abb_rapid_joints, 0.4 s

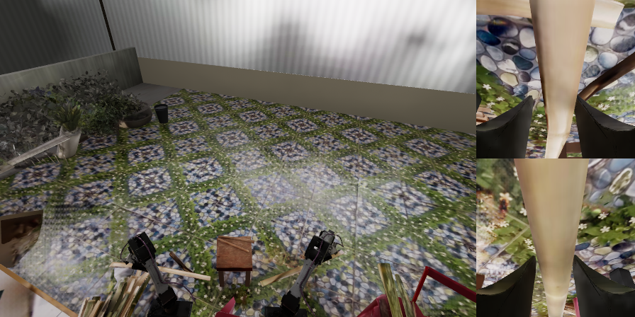R joints -35 149 115 -57 1 31, 375 -553 175, -3 0 -100, -91 -41 2, 38. L joints 45 121 69 -36 -2 -44, 251 537 196, 1 5 -100, 100 -1 1, 43. Camera -566 -86 1649, 82 5 -57, 6 -100 0
T_ROB_R: MoveAbsJ [-34.9,149.3,115.0,-57.3,0.6,30.6], vmax, fine, tool0;
T_ROB_R: g_MoveTo 38.4;
T_ROB_L: MoveAbsJ [45.4,120.9,69.0,-35.6,-2.0,-44.0], vmax, fine, tool0;
T_ROB_L: g_MoveTo 43.2;

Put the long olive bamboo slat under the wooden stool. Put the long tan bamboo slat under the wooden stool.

T_ROB_R: MoveAbsJ [-37.6,147.5,113.4,-55.3,1.1,39.3], vmax, fine, tool0;
T_ROB_R: g_MoveTo 0.0;
T_ROB_L: MoveAbsJ [42.6,132.8,86.9,-42.8,-2.7,-49.6], vmax, fine, tool0;
T_ROB_L: g_MoveTo 0.0;
